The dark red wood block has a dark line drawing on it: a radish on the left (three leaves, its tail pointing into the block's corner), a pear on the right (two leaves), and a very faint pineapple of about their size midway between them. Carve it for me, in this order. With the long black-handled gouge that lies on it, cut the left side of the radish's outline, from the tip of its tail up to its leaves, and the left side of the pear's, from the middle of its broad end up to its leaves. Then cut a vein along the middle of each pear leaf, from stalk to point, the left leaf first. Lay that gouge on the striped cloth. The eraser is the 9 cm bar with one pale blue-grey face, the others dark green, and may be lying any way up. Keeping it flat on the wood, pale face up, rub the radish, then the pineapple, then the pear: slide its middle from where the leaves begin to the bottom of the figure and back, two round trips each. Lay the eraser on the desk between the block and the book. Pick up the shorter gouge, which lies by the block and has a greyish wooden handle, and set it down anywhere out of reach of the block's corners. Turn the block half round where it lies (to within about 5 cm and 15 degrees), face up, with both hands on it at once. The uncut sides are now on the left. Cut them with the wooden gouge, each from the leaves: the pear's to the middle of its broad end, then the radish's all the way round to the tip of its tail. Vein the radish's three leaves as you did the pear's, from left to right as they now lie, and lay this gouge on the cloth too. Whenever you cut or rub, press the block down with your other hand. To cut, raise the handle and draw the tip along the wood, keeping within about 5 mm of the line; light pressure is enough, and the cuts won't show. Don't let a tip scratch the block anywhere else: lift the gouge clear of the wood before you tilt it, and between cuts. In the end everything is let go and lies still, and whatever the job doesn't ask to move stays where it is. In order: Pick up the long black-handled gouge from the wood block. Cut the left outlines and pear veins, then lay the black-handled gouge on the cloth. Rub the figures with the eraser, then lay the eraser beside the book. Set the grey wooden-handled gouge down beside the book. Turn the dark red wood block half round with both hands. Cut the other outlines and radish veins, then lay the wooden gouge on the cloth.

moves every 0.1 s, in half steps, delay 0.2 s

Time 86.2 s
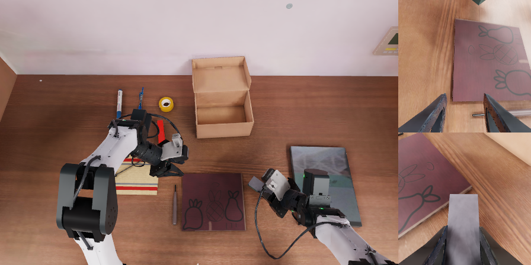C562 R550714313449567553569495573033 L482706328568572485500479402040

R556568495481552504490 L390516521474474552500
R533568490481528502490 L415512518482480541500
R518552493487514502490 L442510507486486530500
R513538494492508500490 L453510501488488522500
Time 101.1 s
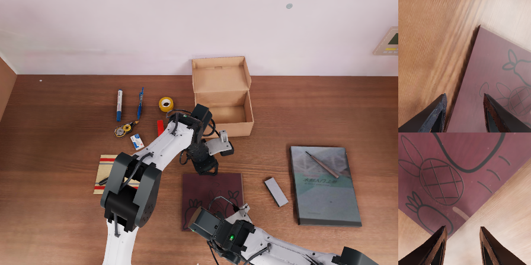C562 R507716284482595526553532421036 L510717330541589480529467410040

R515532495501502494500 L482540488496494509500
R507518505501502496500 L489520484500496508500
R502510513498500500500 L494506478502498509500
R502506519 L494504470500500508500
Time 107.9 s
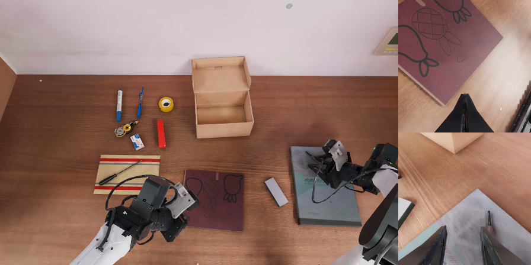C562 R592710334442559556571504570037 L490706289559580511551474418000

R500514492519498520500 L504480499548566485500
R488516489513496515500 L507476504537546487500
R486514487512498513500 L505478505527532489500
R486508489508498510500 L504484503516520493500
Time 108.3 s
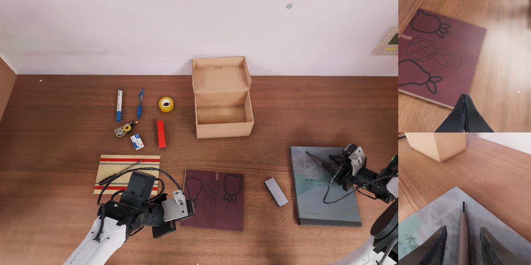C562 R600711335440546566574499567037 L489705289568573505515493401000

R487504491504498509500 L504488501511512494500
R489500502501498506500 L504500493506506499500
R492496511497498504500 L501512486504502503500
R494496509 L499512485
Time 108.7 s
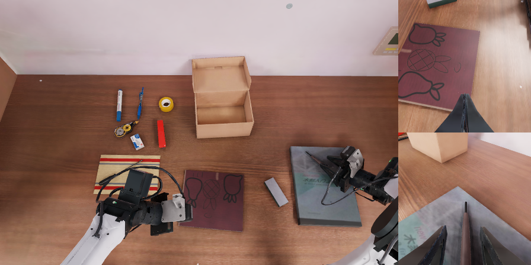C562 R599712335439544567573498568037 L489704289570571503505499400000

R496496509 L496512487
R495498505 L498508489
R495498505 L498508489
R495498505 L498508489
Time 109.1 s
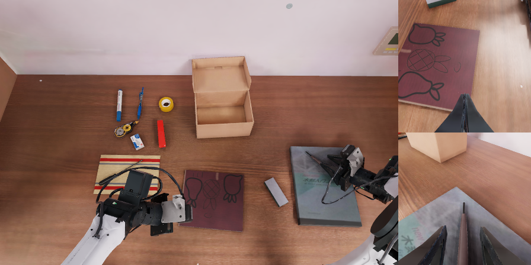C562 R600712335440544566573498568037 L489704289570571503504500400000

R493498505 L498508489
R493498503 L498508489
R493498503 L498508489
R495498503 L499506494
R495498503 L499504496
R495498503
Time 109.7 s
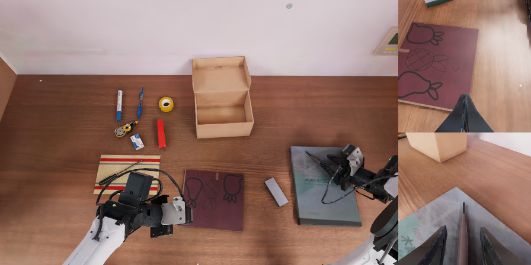C562 R600712336440545566573498568037 L489705288570572503504501400000

R495498503
R495498503
R495498503
R493498503
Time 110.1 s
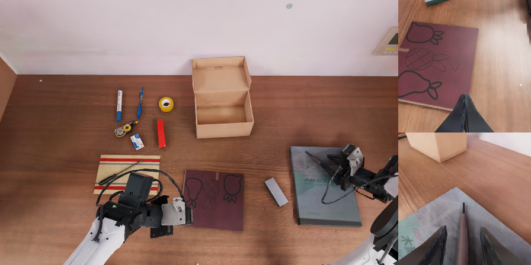C562 R600712336440545566573498568037 L489705288569572504504501400000

R495496503
R496496501
R496496501
R496496501
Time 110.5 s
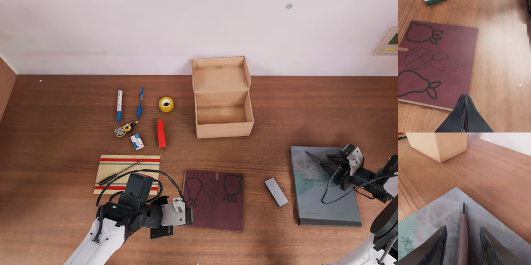C562 R599712336440545566573498568037 L489705288569572504505501400000

R500512490504500509500 L497510504499496494500
R503528476508502512500 L495518507499494485500
R500540478508502512500 L489540506495486473500
R498544479506502509500 L485558505494480460500
R493534484505500507500 L485568493488482459500
R493524486503500507500 L491564482483488462500
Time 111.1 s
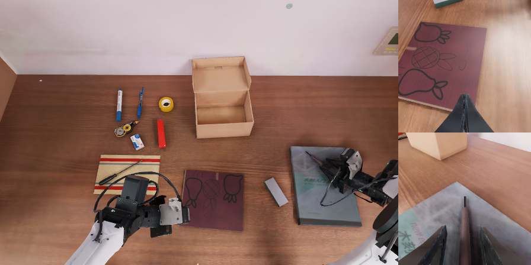C562 R600717335439542567574500568037 L487710291575566512510506401000

R494516489501500504464 L500550478484496477500
R496516489498500502464 L503540474486500489500
R496512491496500499487 L504526478489502496500
R497508493498500498490 L503520482490500498500
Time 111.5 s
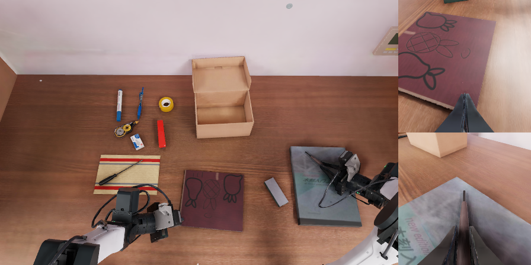C562 R600719334438540567574500568012 L486721290582555516518502402000

R501504496499500496490 L502512490493500496500
R502500498499500496490 L502508492494500499500
R502474502503500496490 L499496506499500496500
R504448509507500495490 L498486520503500494500
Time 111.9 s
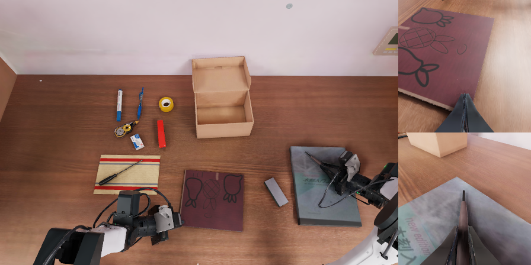C562 R600720334438540567574500568011 L486723289583554516519500402000

R482426497501498494490 L500486520503502494500
R462404484499498494490 L500486518503502494500
R420420472494498487490 L500488518505502495500
R382454458487498483490 L499492514
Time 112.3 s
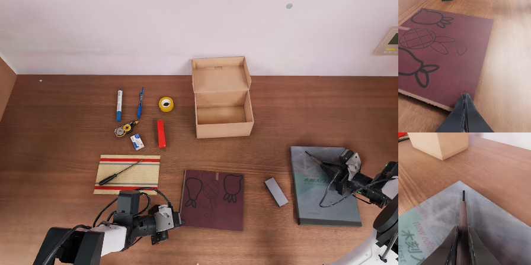C562 R598714334438542566573501568011 L486723290583553515518499402000

R357488448475500483490 L499492514
R358500446469504482490 L500492512
R366504445467510481490 L501492515
R372506446467512479490 L501492515
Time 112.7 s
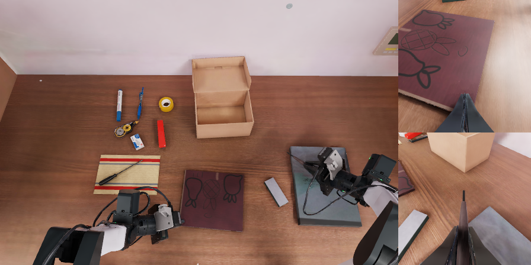C562 R578705328439551561569495573011 L486722290584553515518500402000

R378508445465514479490 L502492513
R382512446466516477490 L501492515
R384498457470520478490 L501492515
R386486469476522477490 L501492515
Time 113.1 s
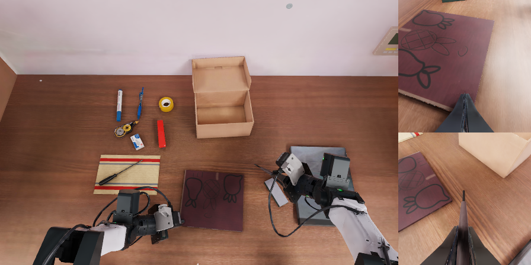C562 R552703320443566550564497577011 L486722290584553515518500402000

R389488474476524475490 L501492515
R389486482479524473490 L502492513
R385490484479524471490 L500492512
R385494482481524472490 L498494508
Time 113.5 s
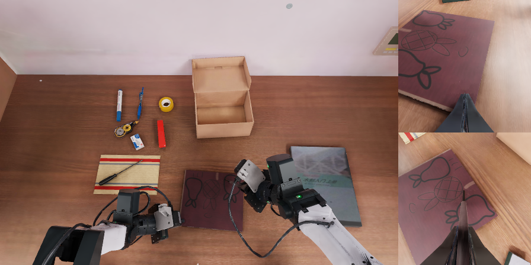C562 R530703312451578538562501578011 L486722290584553515518499402000

R396496490489524475490 L499496506
R407498496494522480490 L499498504
R453524501497520485490
R489546502500518490490
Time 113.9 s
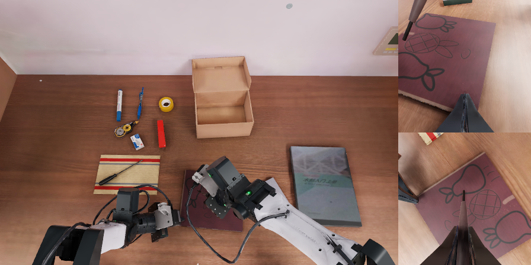C562 R506702304466591525563502577011 L486722291584552516518501402000

R511544504502514492490 L499498504
R515542499502510492490 L499498504
R515530497500506492490
R513518498501504496490
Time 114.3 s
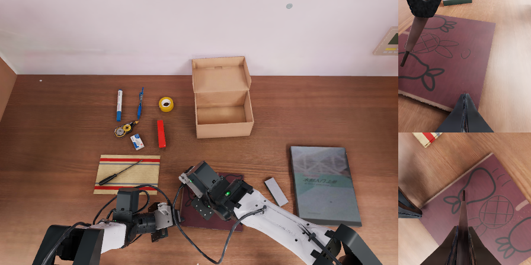C562 R501707304472593525568501573011 L486722291584551516518501402000

R512498502504502501490
R511484506505500507490
R511484506505500507490
R509484504505500505490
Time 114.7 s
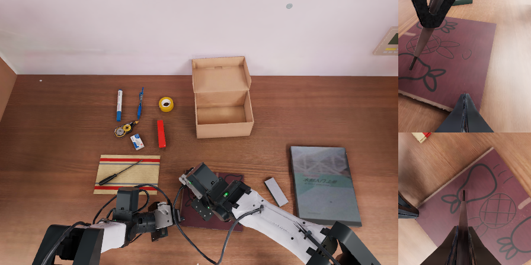C562 R501709304473593525569500572011 L486721292584551516518501402000

R510488502
R508490502
R508490502
R508490502
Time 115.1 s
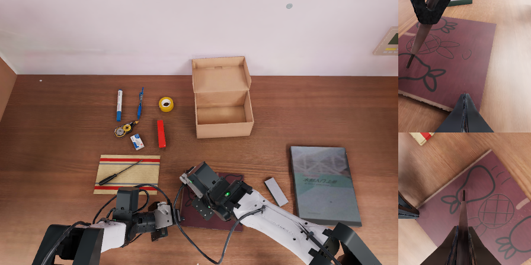C562 R501708305472593526569501572011 L486721292585551516518501402000

R508490502
R508490502
R508494502
R506498501
R502500498
hold
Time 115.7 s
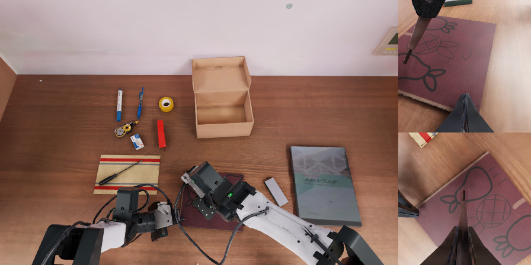C562 R502707305471592527569500572011 L486721292585551516518501402000

hold
R487502495500498500490 L497524483493498507500
R473504493500494498490 L494546466486496511500
R482524478495494493490 L487556463484492517500
R493546462490492488490 L477558463479490522500
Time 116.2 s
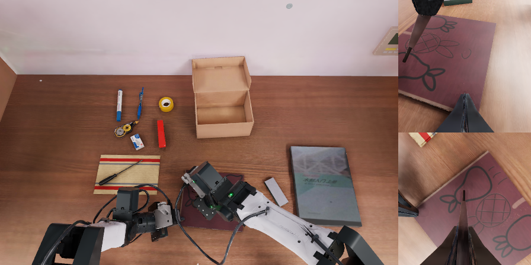C562 R502707305471592527569500572011 L486722292584552516518500402000

R505548473491496486490 L477554463479490522500
R518546483491500486490 L476552465483492523500
R518542489492502488490 L476552465481492523500
R519540487492502488490 L478552465479490522500
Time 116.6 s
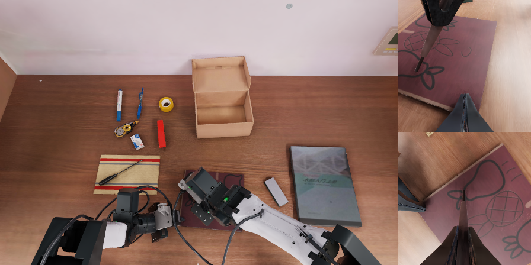C562 R501710301473593524566500575011 L486723291585551516518501402000

R509526494494502491490 L479552463481492523500
R498512500497500495490 L479552463483494523500
R488510508499500496490 L476552465483492523500
R479508514500500498490 L478552465479490522500
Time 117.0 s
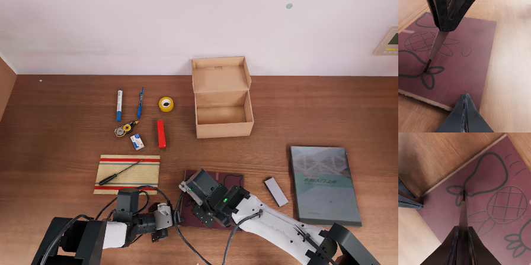C562 R501711300474594522566500575011 L486723291585551516518501402000

R484508529501504496490 L478552465481492523500
R492510539503508494490 L478552465483492523500
R496510542503510494490 L476552465483492523500
R498512540501510494490 L476552465479490522500
R496512540501510496490 L478552465481492523500
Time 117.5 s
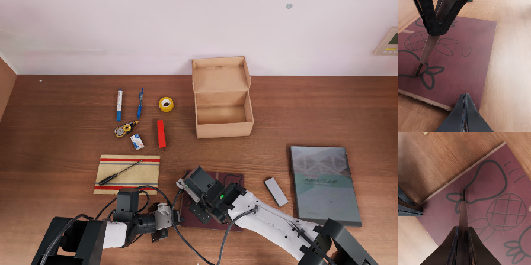C562 R499711303474594523566500575011 L486723291585550516518501402000

R495510538501508496490 L479552463483494523500
R493510535501508496490 L478552465483492523500
R489510535500506498490 L478552465481490525500
R487512534500506498490 L476552465481492525500
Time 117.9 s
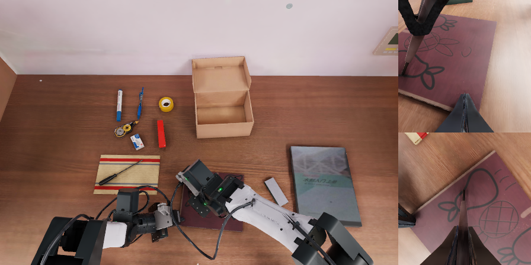C562 R499711307474594524569500573011 L486723291585550516518501402000

R487512534501506496490 L476552465485492526500
R489514537501506496490 L478552465483492523500
R493514537501508496490 L476552465481490523500
R501516537501510494490 L476552465483492523500
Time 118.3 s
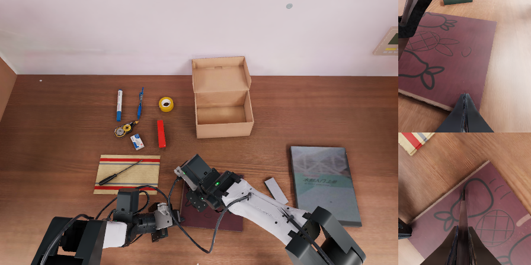C562 R497712311474593525570500572011 L486723291585550516518500402000

R507518538502510492490 L478552465485492524500
R515518536502512492490 L479552463483492523500
R522520533500512492490 L476552465481490523500
R533518517498512491490 L476552465483492525500
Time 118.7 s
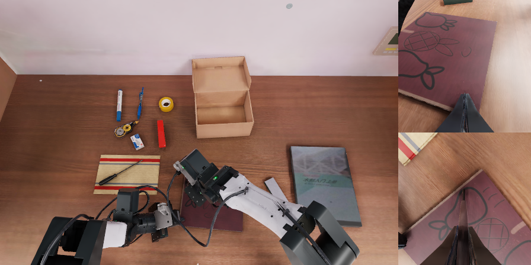C562 R497712315475593526571500570011 L486723291585550516518501402000

R542518504498510491490 L478552465485492526500
R542518496496510491490 L478552465483492523500
R543518490496508491490 L476552465481490523500
R540518492494508491490 L476552465483492525500
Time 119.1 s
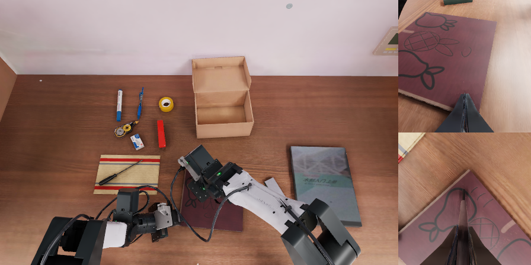C562 R500712317476593527574500567011 L486723291585550516518501402000

R537518489494508491490 L478552465485492526500
R513506496499504496490 L479542482490492520500
R492494500502500500490 L482532500493492517500
R482472509507500505490 L481530502495492517500
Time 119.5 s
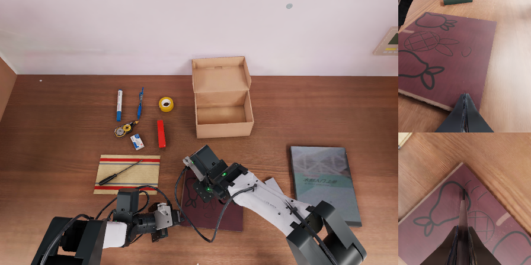C562 R503712317476593527575500566011 L486723291585550516518501402000

R476448520512500511490 L483530503495494515500
R519454508513510509490 L492504511503498507500
R562464496513518505490 L501478516511502498500
R601484473510524502490 L498474518513500498500
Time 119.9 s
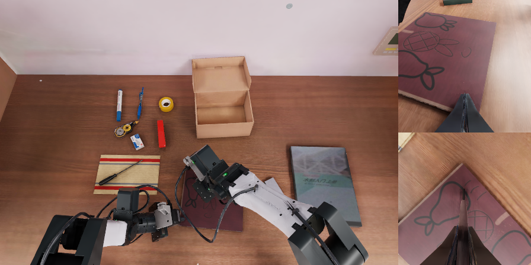C562 R502710317475593528575500566011 L486723292585550515518499402000

R624502461504528499490 L498472520513500498500
R617508454500524498490 L500482510508500500500
R603506451500518500490 L501490504
R577506462500512500490 L503504486499500504500
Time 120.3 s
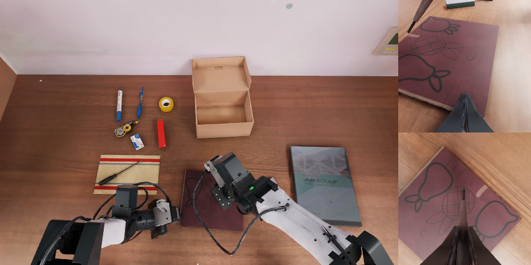C562 R518707311475591535581500558011 L486721294585549516518501402000

R556508472500510500490 L503516472495500507500
R537510479 L501516474495498507500
R529512479 L500514478495498505500
R515508487 L500508488
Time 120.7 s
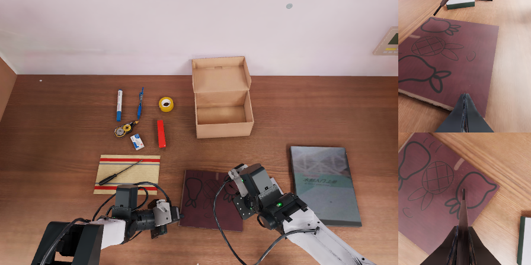C562 R530706306477589539586500551011 L486721293585550516518501402000

R508508491 L500506488
R497502504496500497490 L500506488
R489494512499502496490 L500506488
R491494513 L500506488
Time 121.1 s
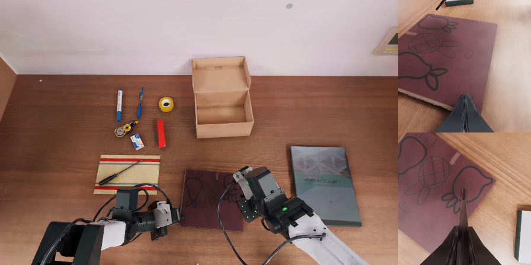C562 R532707305477589539586500550011 L486722292585551516518500402000

R493492515 L500506488
R494492511 L500506488
R494494511 L500506488
R494494511 L500504490
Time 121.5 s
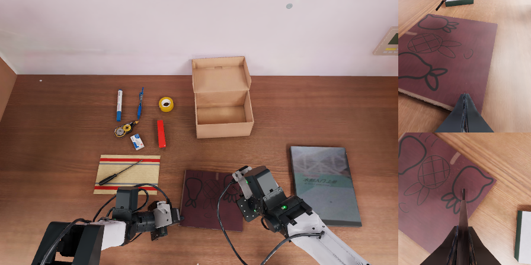C562 R532707305478590539586500551011 L486722292585551516518500402000

R494494511 L501502496
R494494511
R494494511
R496494507
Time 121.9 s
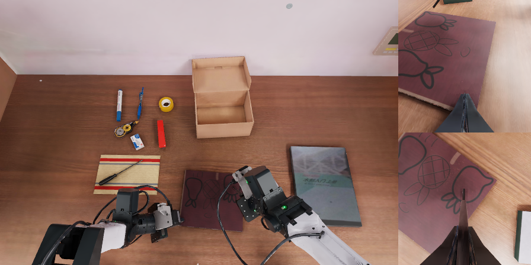C562 R532707305478590538586500551011 L486722291584552516518500402000

R499496504
hold
hold
hold
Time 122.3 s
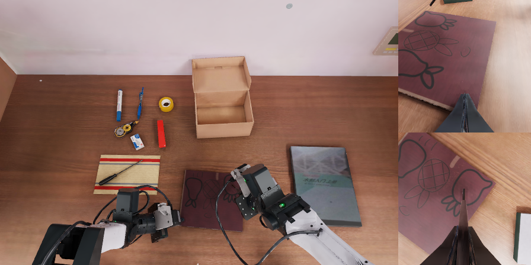C562 R531706306479590539587499550011 L486722291584552516519500402000

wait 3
R490506498498496500490 L495508503
R481510494496492499490 L490518510502500500500
R484534477489490496490 L484536497494496509500
R492554460483488491490 L481546484486494518500
